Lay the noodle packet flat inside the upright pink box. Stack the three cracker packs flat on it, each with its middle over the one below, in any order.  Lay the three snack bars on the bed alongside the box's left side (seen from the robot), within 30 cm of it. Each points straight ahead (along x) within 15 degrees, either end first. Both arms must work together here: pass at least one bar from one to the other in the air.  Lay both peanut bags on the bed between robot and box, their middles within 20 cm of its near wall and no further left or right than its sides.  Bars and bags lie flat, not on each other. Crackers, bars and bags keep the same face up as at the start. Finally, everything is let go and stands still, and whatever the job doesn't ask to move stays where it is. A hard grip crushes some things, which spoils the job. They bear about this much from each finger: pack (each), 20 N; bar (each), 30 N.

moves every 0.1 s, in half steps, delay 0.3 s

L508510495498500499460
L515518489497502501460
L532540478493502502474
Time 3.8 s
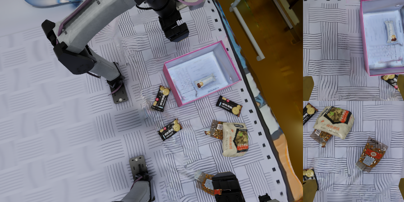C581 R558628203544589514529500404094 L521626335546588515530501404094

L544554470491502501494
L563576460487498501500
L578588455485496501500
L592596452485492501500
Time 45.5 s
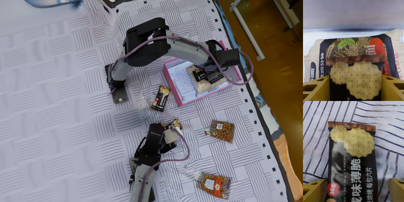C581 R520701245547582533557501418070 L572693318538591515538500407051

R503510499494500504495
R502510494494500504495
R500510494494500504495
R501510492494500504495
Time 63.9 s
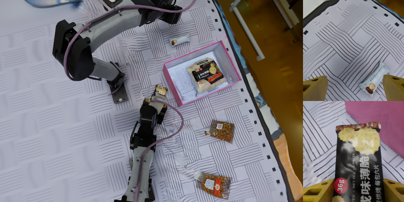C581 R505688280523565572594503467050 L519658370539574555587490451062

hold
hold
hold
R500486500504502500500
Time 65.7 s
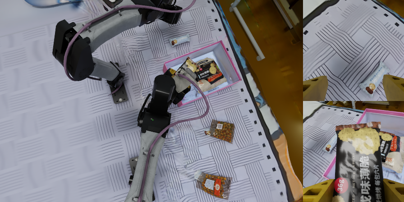C581 R529652299550555567573515433050 L519658370539574555587490451062

R623576543477546515500
R585610518471536514500
R553630497466526515500
R522628481467516513500
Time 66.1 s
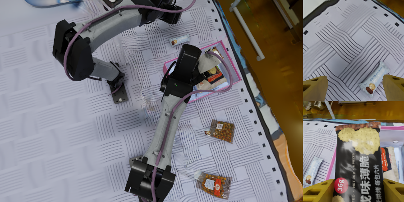C581 R551654313561561550553515417050 L519658370539574555587490451062

R512610479472510511500
R511586483477508508500
R510574485481506505500
R510566485483506506500
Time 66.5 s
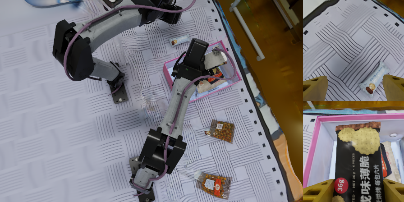C581 R558671316562570535543507410050 L519658370539574555587490451062

R510558485485506505500
R512544485488506504500
R511534487489506502500
R511530487490506503500
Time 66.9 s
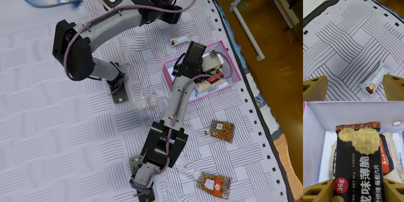C581 R558679316560574531543503410050 L519658370539574555587490451062

R511528487490506503500
R510528485490506503500
R510528485490506503500
R510526485490506503500
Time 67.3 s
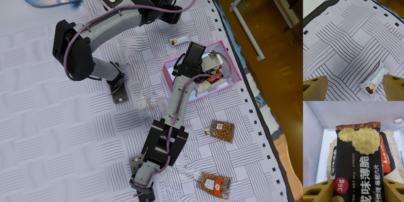C581 R558680316560574530543502410050 L519658370539574555587490451062

R507516488493504502500
R505504493
R500500496
hold
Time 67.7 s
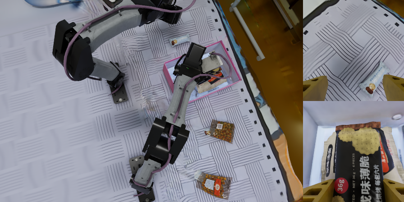C581 R559683315560576527541500409050 L519658370539574555587490451062

hold
hold
R500500500500500500513
R498500499500500500513
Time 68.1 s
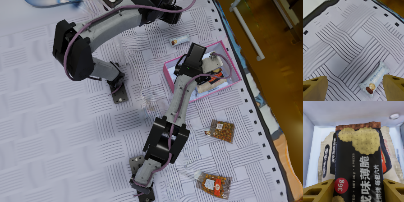C581 R560684314560576525540498408050 L519658370539574555587490451062

R499500502500500500509
hold
hold
hold
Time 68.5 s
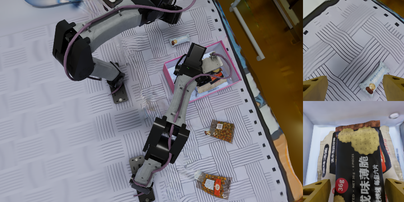C581 R560684314560576525540498408062 L519658370539574555587490451062

R499486502503500499500
R499472502505500498500
R499444502512500496500
R499412502518500492500
R501378503525500490500
R501350503530500488500
R504340484531502491532
R508342469530502494532
R521360429526506506516
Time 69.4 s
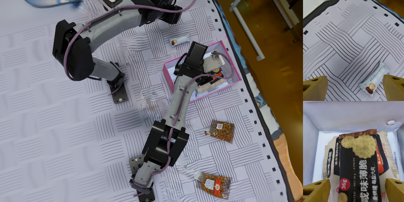C581 R560677314561574528540502408063 L519658370539574555587490451062

R528380399524508516500
R530428372514512529500
R523476357506514541500
R512542363494514554500
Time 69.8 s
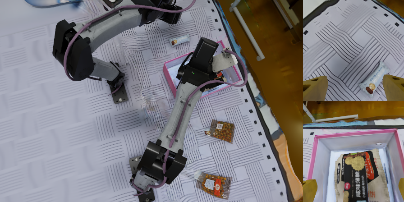C581 R562658311565568535538512408094 L519658370539574555587490451062

R502586372489514562500
R495608380487518566500
R492612383490520569500
R493610392493524568500
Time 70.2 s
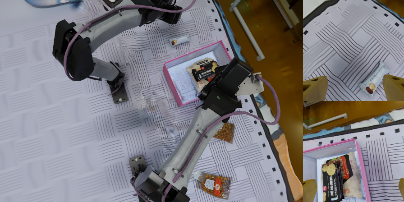C581 R573649286558576529521521404094 L519658370539574555587490451062

R493614396494526571500
R487606411498526566500
R486588426500524560500
R484560447505520547500
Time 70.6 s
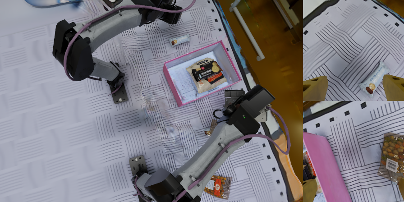C581 R578663266537591517498519402094 L519658370539574555587490451062

R485544460508518540500
R484528475507512531500
R484520485508510524500
R482512497506504517500
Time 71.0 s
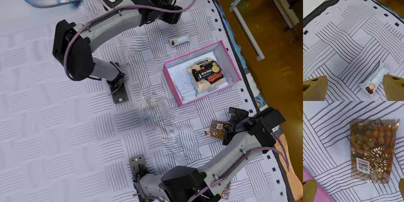C581 R581677251514599510478513403094 L519658370539574555587490451062

R480506503506500513500
R481504505505498510500
R483504506505498510500
R485504505505498510500
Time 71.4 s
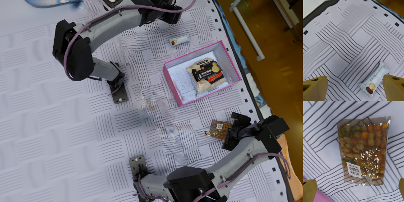C581 R581680248507599511471512405094 L519658370539574555587490451062

R485504505505498508500
R488504504503498508500
R490502503
R494502500
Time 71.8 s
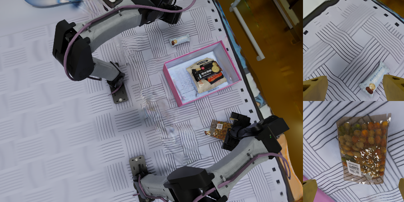C581 R581680248505599512471512405094 L519658370539574555587490451062

hold
hold
hold
hold
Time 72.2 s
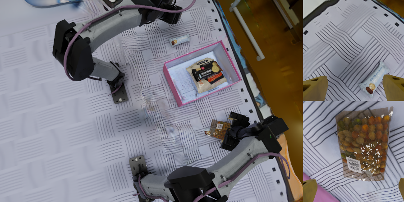C581 R579680249502599513471513405094 L519658370539574555587490451062

R500514500497498501500
R498526499496496505500
R496552500491492512500
R494570500490490515500
R491572501490490515500
R491564501490492513500
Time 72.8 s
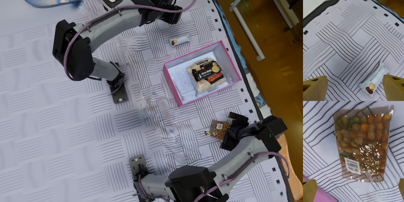C581 R579683248500599512472511405094 L519658370539574555587490451062

R492552503494494510500
R496546505495496509500
R496538505495498507500
R498530506496498505500
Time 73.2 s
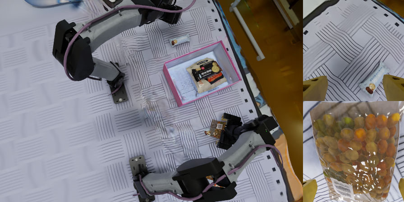C581 R578695248489599506474503403094 L519658370539574555587490451062

R499516504497498501495
R500506504498498499495
R500502504498498499490
R500500504498498499490
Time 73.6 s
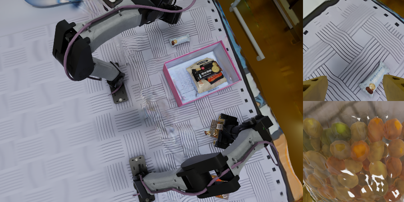C581 R577701247485599504475500403093 L519658370539574555587490451062

R499502504498498499490
R495502502498498499490
R495502502498498499495
R496502500498498499495
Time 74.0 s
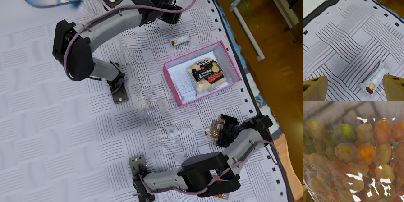C581 R578701248485599504475500403085 L519658370539574555587490451062

R496490500499498497495
R497478501501498496505
R497454501505500491500
R497430501508500486500
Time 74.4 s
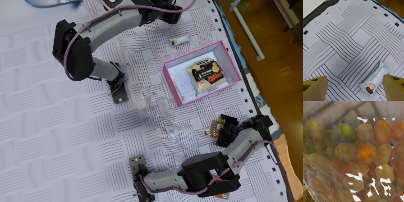C581 R578701248485599503475500403084 L519658370539574555587490451062

R499416502509500482500
R505406504512500479500
R503420503511500483500
R500438500508500486500
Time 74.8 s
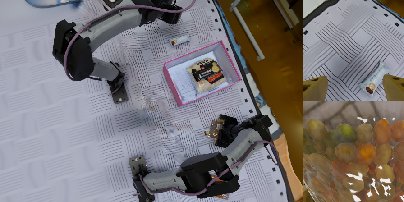C581 R577699248486599504475500403084 L519658370539574555587490451062

R498460499505500491500
R496470499504500495500
R498472499502500494500
R498472499502500494500
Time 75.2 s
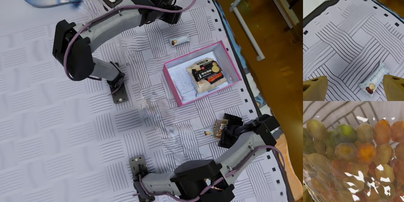C581 R578690248493599508476506403084 L519658370539574555587490451062

R498472499504500495500
R500472500505500493500
R500474500504500495500
R500480500
R502492501
hold
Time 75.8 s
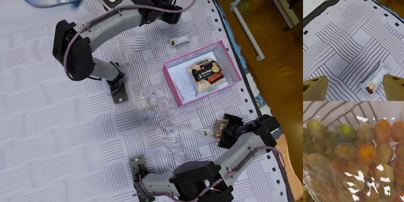C581 R577689248494599508476506403084 L519658370539574555587490451062

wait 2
R489494502501500498500
R477484504
R451466509502496494500
R433446517504494491500
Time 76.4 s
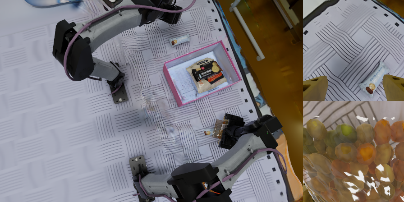C581 R577686248496600509476508403084 L519658370539574555587490451062

R408426522508492486500
R396414524510492480500
R385414526513490477500
R383416530516488476500
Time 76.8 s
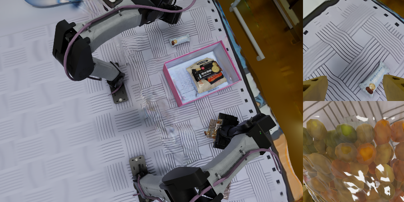C581 R568681249497599510480509402084 L519658370539574555587490451062

R380434539517482479500
R377450547515478482500
R376476559511472489500
R378492571507470494500
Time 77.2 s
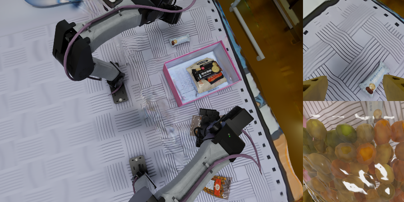C581 R546665253506598518493518402084 L519658370539574555587490451062

R386512584501470498500
R390526595498472499500
R403544606493476502500
R414556621489480500500
